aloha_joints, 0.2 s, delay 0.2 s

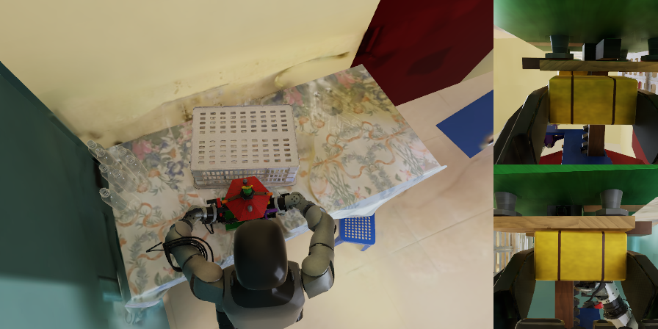R joints -73 -29 123 54 -91 45 -45, 282 -10 72, 2 87 -49, -100 4 1, 56. L joints -68 46 -122 44 93 48 47, 276 61 70, 13 -90 -41, 99 15 0, 56. Camera -43 47 1163, 43 -3 -90, -6 -100 0
[-1.182, 0.798, -2.125, 0.767, 1.619, 0.839, 0.827, 0.68, -1.281, -0.503, 2.155, 0.936, -1.584, 0.782, -0.782, 0.68]

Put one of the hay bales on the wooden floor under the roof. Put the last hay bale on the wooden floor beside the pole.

[-1.202, 0.774, -2.129, 0.757, 1.623, 0.819, 0.799, 0.18, -1.284, -0.506, 2.154, 0.929, -1.581, 0.779, -0.772, 0.18]
